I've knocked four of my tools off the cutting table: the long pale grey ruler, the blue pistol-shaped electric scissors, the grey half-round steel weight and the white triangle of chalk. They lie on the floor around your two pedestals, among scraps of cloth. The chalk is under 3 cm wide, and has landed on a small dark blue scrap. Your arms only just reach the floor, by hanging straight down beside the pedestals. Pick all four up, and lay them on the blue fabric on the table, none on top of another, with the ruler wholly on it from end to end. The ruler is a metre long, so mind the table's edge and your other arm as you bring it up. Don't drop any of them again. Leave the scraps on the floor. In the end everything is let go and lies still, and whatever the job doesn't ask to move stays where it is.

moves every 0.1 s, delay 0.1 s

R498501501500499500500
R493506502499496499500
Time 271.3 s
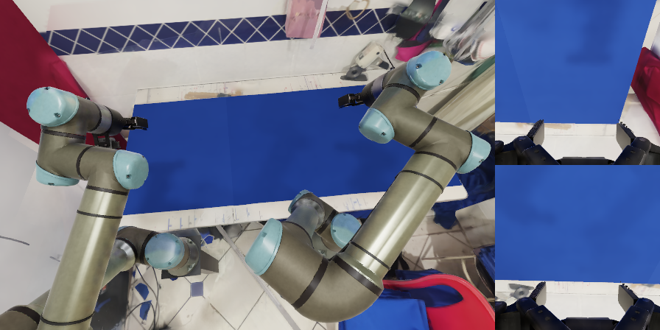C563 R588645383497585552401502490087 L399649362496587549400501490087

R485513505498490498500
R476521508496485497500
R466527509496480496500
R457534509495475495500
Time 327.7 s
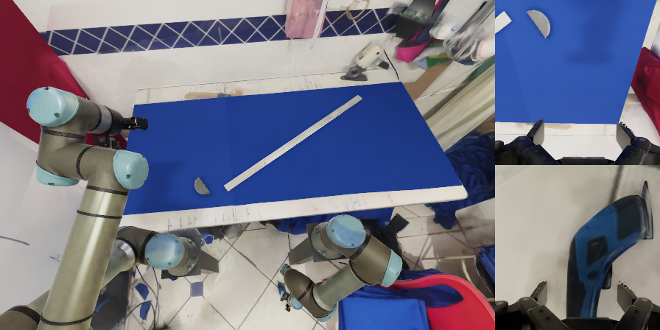C563 R568971218500600500545500590069 L399649362496587549400501490087

R500500501500500500460
R499500499500500500460
R499500500500500500460
R500500500500500500465
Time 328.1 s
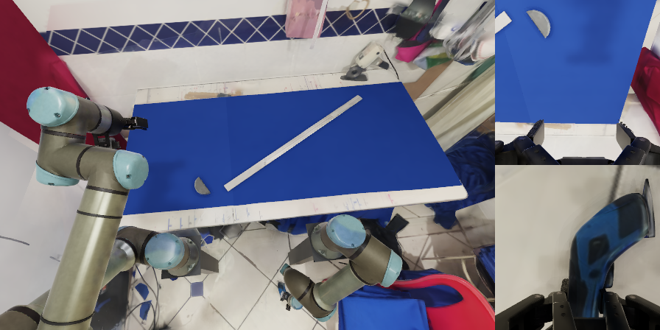C563 R568971218500600500545500590035 L399649362496587549400501490087

R500500500500500500465
R500500500500500500465
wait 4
R500494500
R500488500
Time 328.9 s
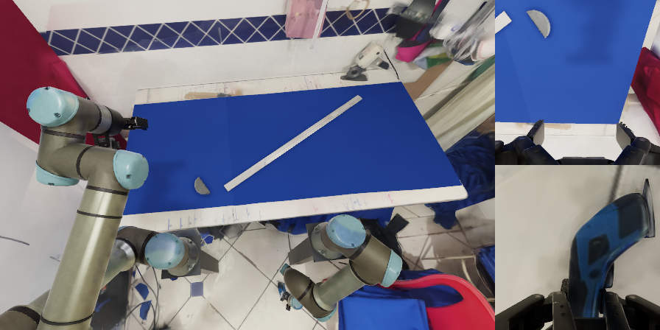C563 R568970219500600500545500590035 L399649362496587549400501490087

R499483499
R498483497
R498489498
R498495498
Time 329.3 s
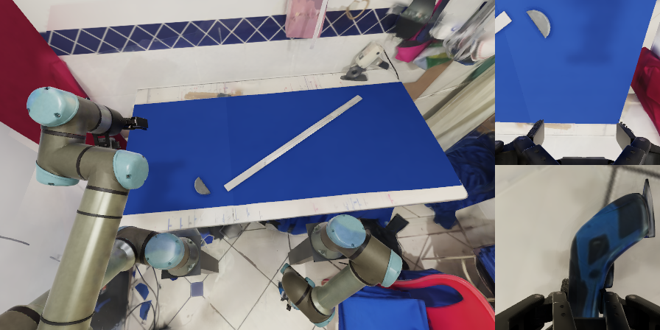C563 R568965219500600500544500590035 L399649362496587549400501490087

R498500499
hold
hold
hold
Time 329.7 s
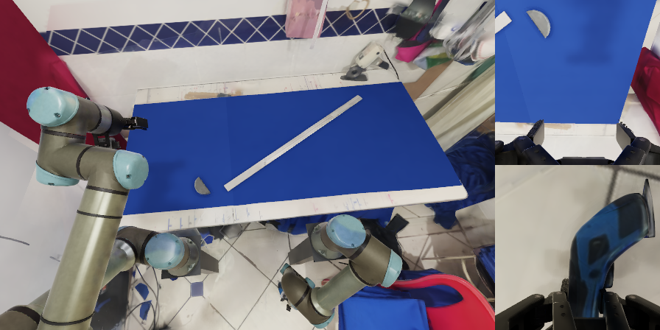C563 R568965218500600500545500590035 L399649362496587549400501490087

hold
R498498498
R491492492500502500490
R479483482500505500490
R465471472499508500490
R455460466499509500490
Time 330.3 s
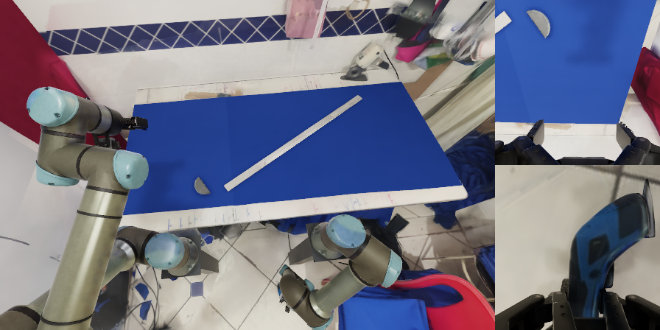C563 R562960214500600500549500587035 L399649362496587549400501490087

R448449462499510500490
R442438460500512501490
R439427461500514501490
R438416465499515501490
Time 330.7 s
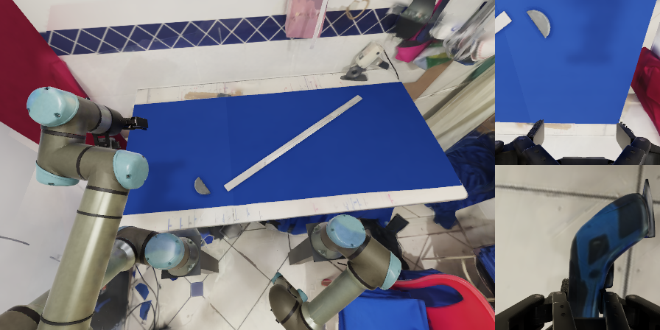C563 R544939200500600500561500579035 L399649362496587549400501490087

R439406470499516500490
R443398476499516500490
R449393483499516500490
R457390492499516501490
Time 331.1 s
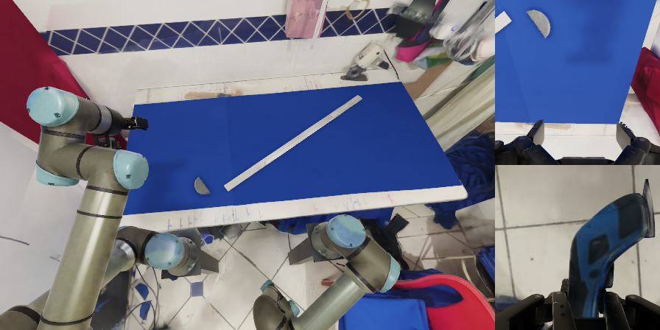C563 R524904191500600499575500566035 L399649362496587549400501490087

R465390499499516501490
R473393505499516501490
R481399510499515501490
R490407514499514500490
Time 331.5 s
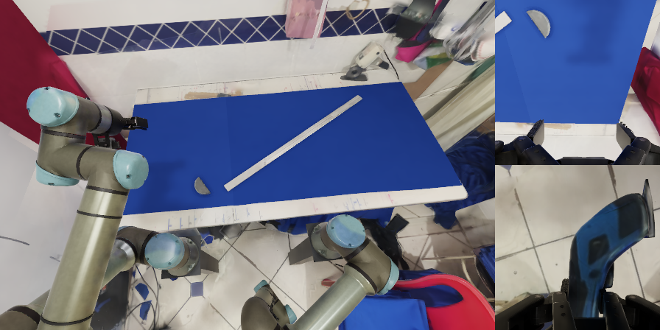C563 R514866193499600498587501550035 L399649362496587549400501490087

R496416516500512500490
R500429517500510500490
R503443515500509501490
R503458512499507501490
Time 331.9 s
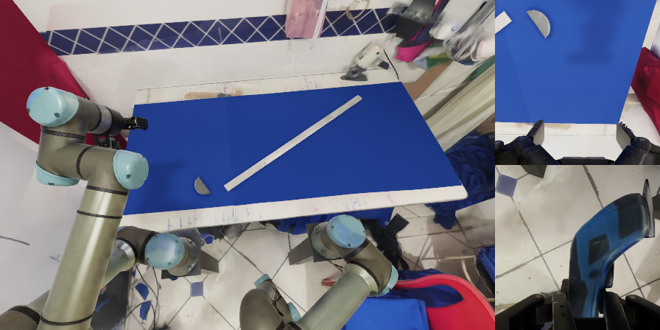C563 R514840199499600499593501538035 L399649362496587549400501490087

R502474507499504501490
R500488503
R499496500
R499499499
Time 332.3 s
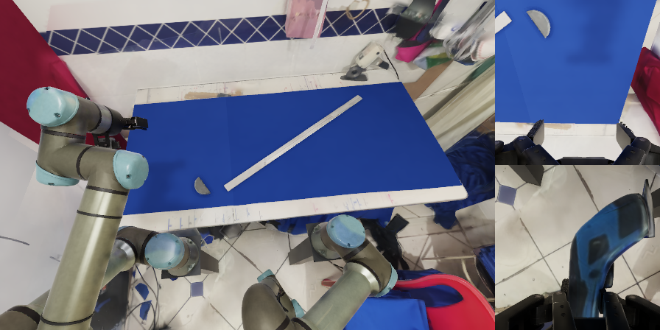C563 R515834201499600498594502535035 L399649362496587549400501490087

R499499499
R499499499
R499499499
R499499499
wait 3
R496497500
R487489503
R474477507501501500490
R461464514501502500490
R452453521501503499490
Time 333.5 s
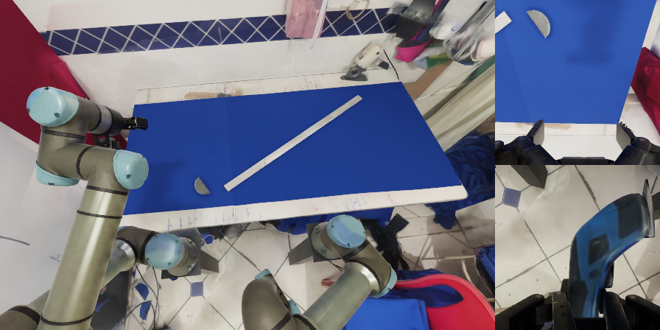C563 R507827202498600498594502534035 L399649362496587549400501490087

R445442530
R442432538501503499490
R443423548501503500490
R448416557501504500490
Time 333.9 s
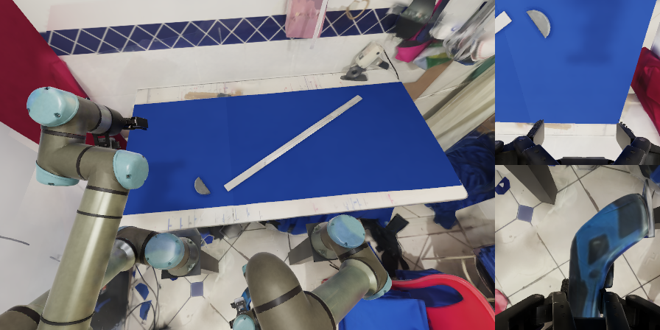C563 R486803214499600499595501530035 L399649362496587549400501490087

R456412566500503500490
R467410571500503499490
R479410574500504499490
R492412574501504499490
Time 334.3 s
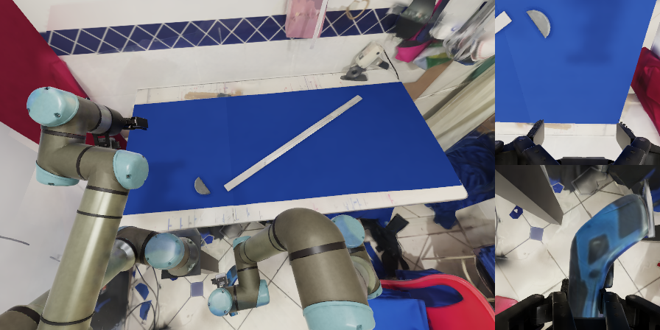C563 R472771238500600500597500526035 L399649362496587549400501490087

R503417572501504499490
R513424567501503499490
R520432559
R526441550500502499490
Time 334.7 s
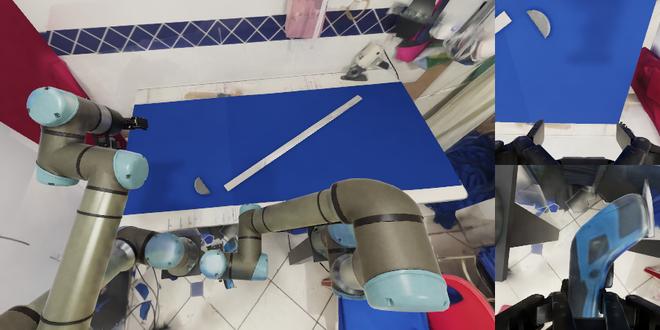C563 R475743263501600500598499522035 L399649362496587549400501490087

R527451540500502499490
R525462531500503499490
R520473522
R513484513
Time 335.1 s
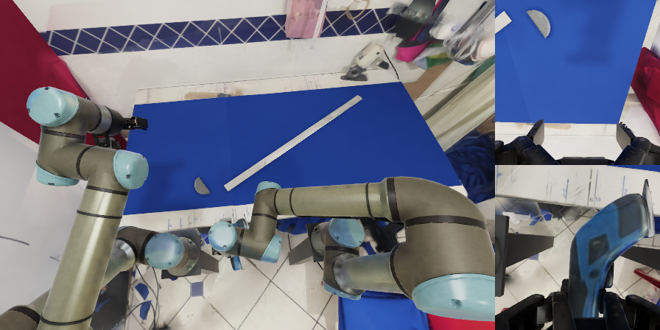C563 R483727275502600500598498519035 L399649362496587549400501490087

R507494506
R502500501
hold
hold
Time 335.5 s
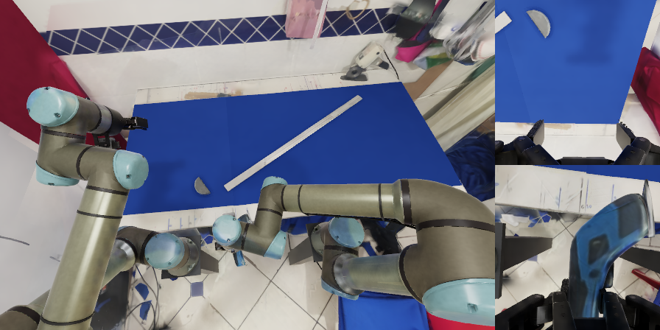C563 R484725276502600500598498519035 L399649362496587549400501490087

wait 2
R493501510500502500490
R474501535500506500490
R450503574500511501490
R435510615500516501490
R436520650500520501490
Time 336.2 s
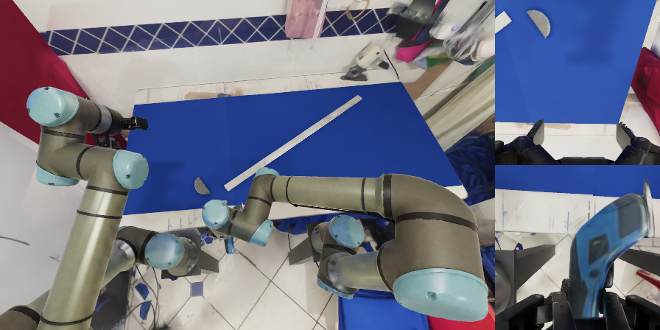C563 R470727298501600500600499508035 L399649362496587549400501490087

R461517606499514500490
R474524617499514500490
R487532630500515500490
R489528619501514501490
